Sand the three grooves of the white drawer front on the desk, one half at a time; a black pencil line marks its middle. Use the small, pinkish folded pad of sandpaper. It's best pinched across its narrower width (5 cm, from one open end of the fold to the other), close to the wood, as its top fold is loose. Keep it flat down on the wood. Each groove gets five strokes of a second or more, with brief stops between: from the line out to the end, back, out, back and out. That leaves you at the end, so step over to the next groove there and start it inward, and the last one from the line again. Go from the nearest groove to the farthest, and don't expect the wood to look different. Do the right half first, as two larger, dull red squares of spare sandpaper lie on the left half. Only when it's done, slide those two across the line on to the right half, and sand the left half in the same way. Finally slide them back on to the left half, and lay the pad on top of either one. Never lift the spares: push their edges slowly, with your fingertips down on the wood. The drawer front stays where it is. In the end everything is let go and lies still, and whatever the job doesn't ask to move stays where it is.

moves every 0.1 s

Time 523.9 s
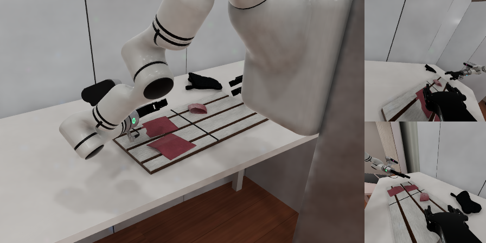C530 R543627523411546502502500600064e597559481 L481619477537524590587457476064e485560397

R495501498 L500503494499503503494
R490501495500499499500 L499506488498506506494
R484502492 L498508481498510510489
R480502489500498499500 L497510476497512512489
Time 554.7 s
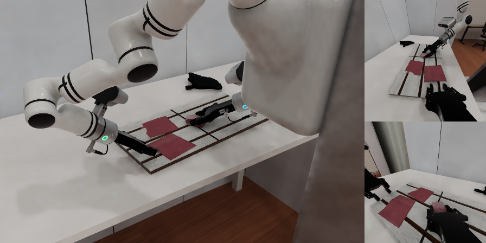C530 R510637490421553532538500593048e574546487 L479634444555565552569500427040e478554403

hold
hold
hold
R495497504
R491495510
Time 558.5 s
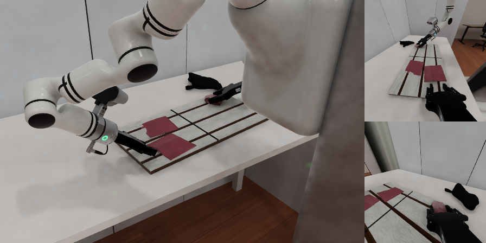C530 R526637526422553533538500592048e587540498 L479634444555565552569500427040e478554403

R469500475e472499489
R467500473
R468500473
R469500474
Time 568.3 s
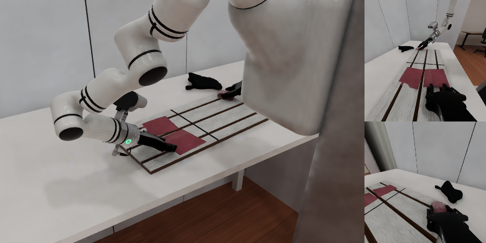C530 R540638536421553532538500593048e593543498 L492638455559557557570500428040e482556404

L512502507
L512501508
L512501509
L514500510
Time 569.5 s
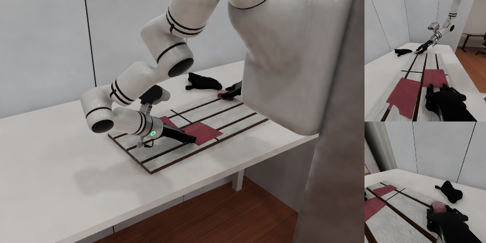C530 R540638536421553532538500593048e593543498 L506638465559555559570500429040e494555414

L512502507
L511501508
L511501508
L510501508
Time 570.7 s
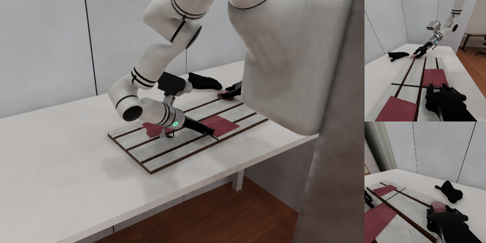C530 R540638536421553532538500593048e593543498 L520638476560556558570500428040e497547425

L511501508
L511501507
L510502507
L510502507
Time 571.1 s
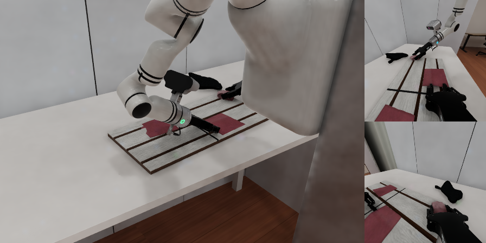C530 R540638536421553532538500593048e593543498 L524638479560556558570500428040e498545427

L511500509
L511501508
L509501507
L507501505
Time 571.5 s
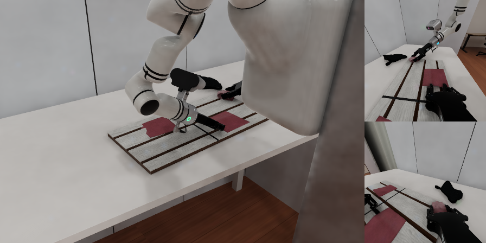C530 R540638536421553532538500593048e593543498 L529638483560556558570500428040e498543429

L501498501
L496496497e489494502
L490487492e485485506
L481481488
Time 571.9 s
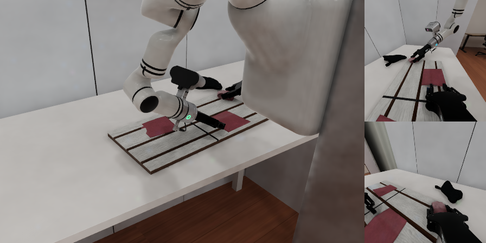C530 R540638536421553532538500593048e593543498 L528636481560556557569499428040e496540430

L487485495
L495494501
hold
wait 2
L492499499501496500494
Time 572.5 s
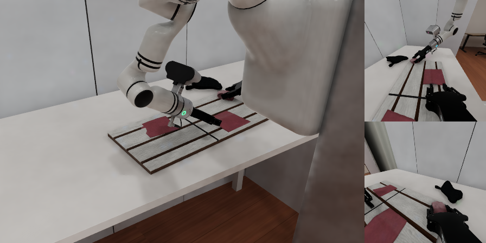C530 R540638536421553532538500593048e593543498 L525632480559556558570500428039e494537431

L484499497501492500494
L474501495500486500487
L468501495501483500487e479498492
L465501494501482500487e476499490
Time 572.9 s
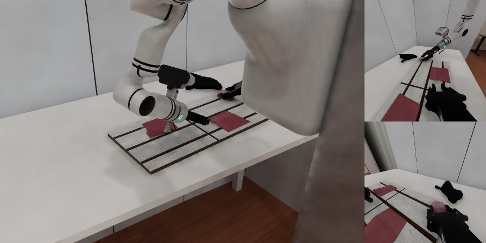C530 R540638536421553532538500593048e593543498 L515632478547554569582501443024e490537430

L461503493500482501487
L463502494501482501488
L466501494501482500490
L466501493501482500493
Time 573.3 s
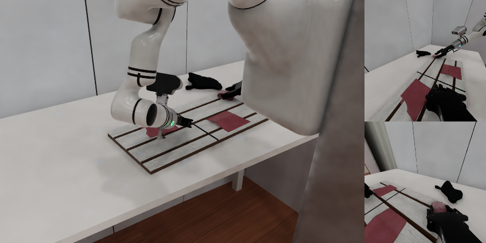C530 R540638536421553532538500593048e593543498 L501632476528554580594503465006e484538426

L465501493501482500495e485504487
L465501492501482500500e485504486
L463502491500482501500
L465502492501481501500
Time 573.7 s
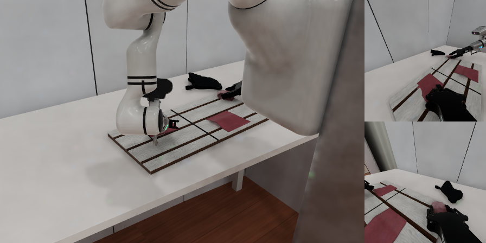C530 R540638536421553532538500593048e593543498 L487632474507552585599504489000e479540421

L467501493501482501500
L480502494500490500500
L482501495500491500500
L479501496501489500500
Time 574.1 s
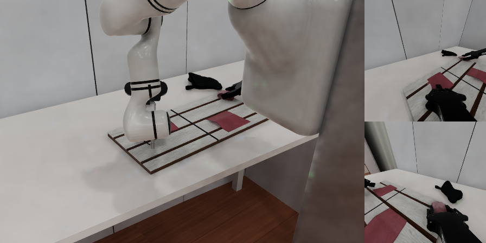C530 R540638536421553532538500593048e593543498 L478633473492551586600504507000e478541419

L480501495501490500500
L487501497500494501500
L489501498500495501500e494502493
L489503498500494500500e494503491
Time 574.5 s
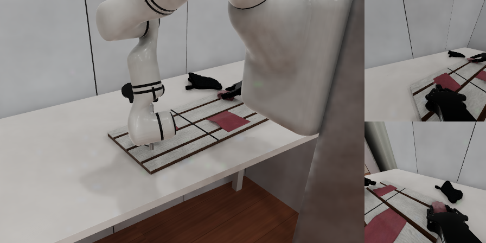C530 R540638536421553532538500593048e593543498 L473633472484550585599504516000e477542417

L489505496500495500500
L491503497500496501500
L492503497500496500500
L493503498500496500500
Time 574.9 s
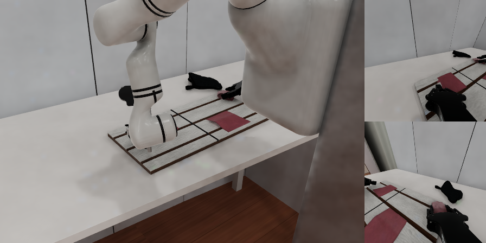C530 R540638536421553532538500593048e593543498 L469634471479550584597504522000e476543415

L493504498500496500500
L497503499
L499502499
hold
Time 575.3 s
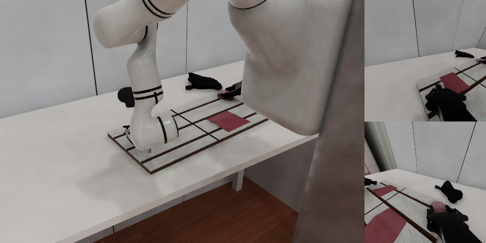C530 R540638536421553532538500593048e593543498 L468635471476550583597505525000e476544415

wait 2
L502506500
L504510501
L506510501
L506508502
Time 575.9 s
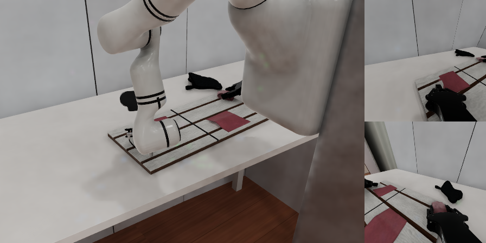C530 R540638536421553532538500593048e593543498 L469638471476550583597505525000e478546414

L507505504
L508504505
L509502507e501502498
L510500509e500501499
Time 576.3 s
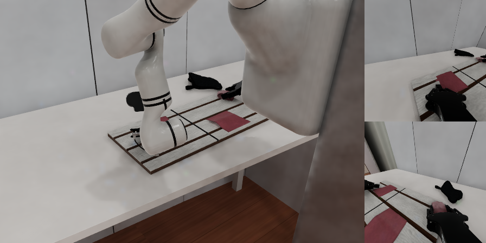C530 R540638536421553532538500593048e593543498 L473639474476550583597504525000e479547414

L510501508
L510501508
L512500510499501499500
L512501510
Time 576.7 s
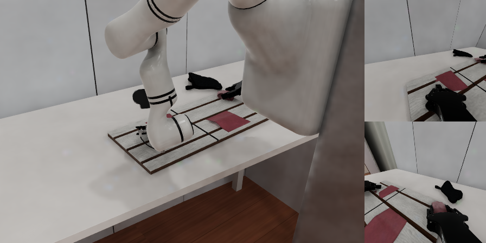C530 R540638536421553532538500593048e593543498 L476639477477551583597504525000e480547415

L511501510498501500500
L511501510e500497503
L512500509e498498501
L508501505498501499500
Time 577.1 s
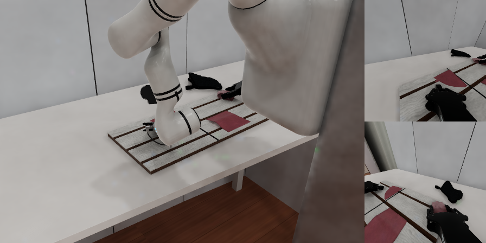C530 R540638536421553532538500593048e593543498 L481639481477552582597504524000e481547417

L505501505
L503500503
L504500503
L506500504
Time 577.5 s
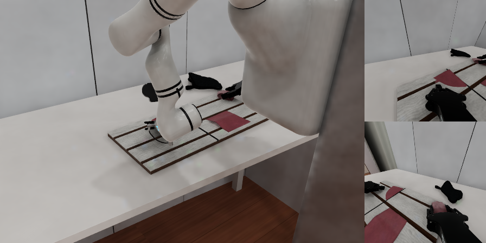C530 R540638536421553532538500593048e593543498 L482639483478553582597504524000e481546418

L507501505e498501497
L506501505499501500500e497501496
L502501501
hold
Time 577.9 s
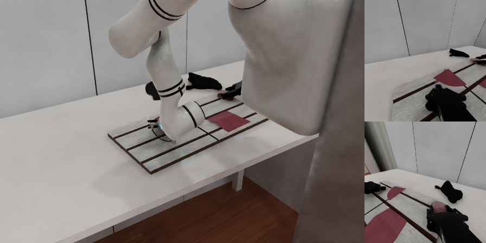C530 R540638536421553532538500593048e593543498 L484639484478554582597504523000e481546417

hold
hold
L503500505
L506501510
L507501513499501500500
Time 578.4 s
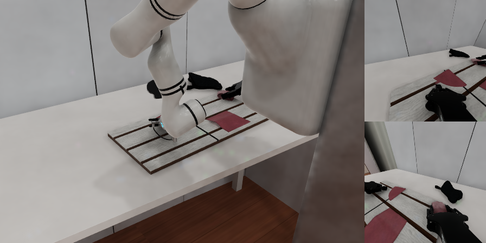C530 R540638536421553532538500593048e593543498 L485639487478554581597504523000e482546418

L508501513
L508500513498501500500
L509500512
L509501512e502500501
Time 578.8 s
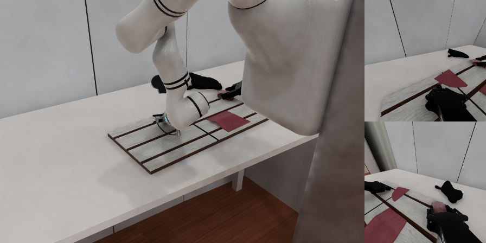C530 R540638536421553532538500593048e593543498 L488639492479555581597505522000e484544421

L508501512499501499500e501501500
L504501506
L504501505
L505501506
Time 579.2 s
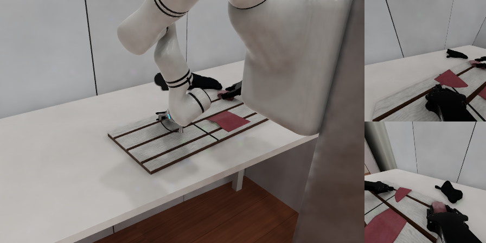C530 R540638536421553532538500593048e593543498 L490639495480556580598504522000e485545421

L506501506
L505501503
L505501503499500500500
L506501504e498501498
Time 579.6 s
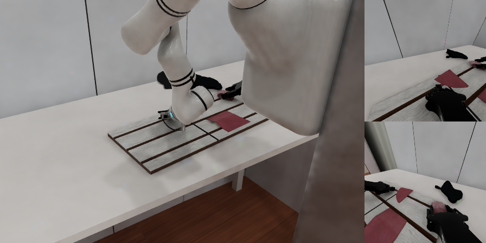C530 R540638536421553532538500593048e593543498 L491639497480557580598505522000e486545422

L507501505499501499500e498502497
L504501503
L501501502
hold
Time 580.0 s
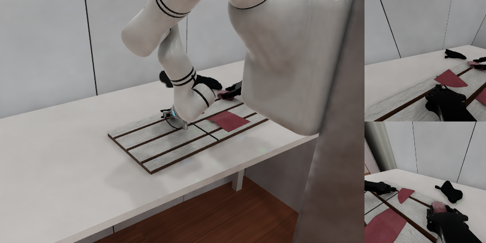C530 R540638536421553532538500593048e593543498 L493639498481557580598504521000e486545421

hold
hold
L504501503499500500500
L508501507
L511501509498501500500
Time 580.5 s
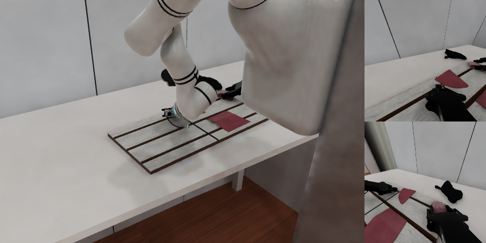C530 R540638536421553532538500593048e593543498 L494639500480558579598505521000e487545422

L512501509
L513501508498501499500
L513500508
L513500508498501499500
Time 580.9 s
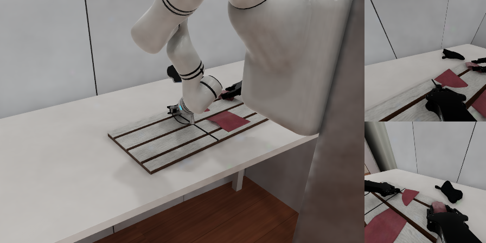C530 R540638536421553532538500593048e593543498 L498639504481560578598505520000e490544425

L513501507
L514501507e506503501
L515501506498501499500e506503500
L513501505
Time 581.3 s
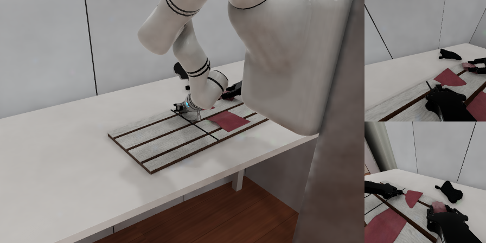C530 R540638536421553532538500593048e593543498 L503639506482561577598504519000e493545425

L512501506
L512501505499501500500
L511501503
L505499499
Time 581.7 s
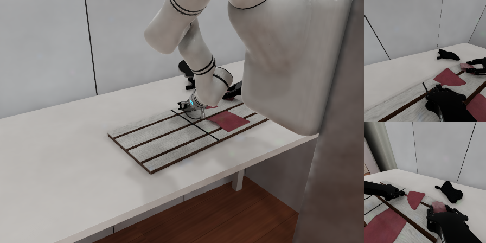C530 R540638536421553532538500593048e593543498 L507639508482562576598505519000e495544427

L500497496
L491487492
L483477490
L484482496
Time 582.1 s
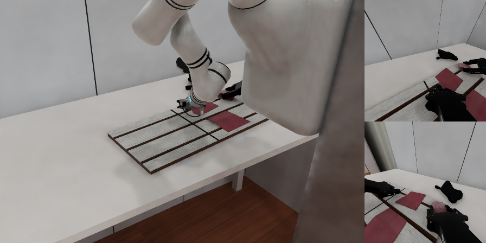C530 R540638536421553532538500593048e593543498 L505635504484563576598504518000e490540427

L489492501
L498498501
hold
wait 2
R499491499 L499498494500505499540
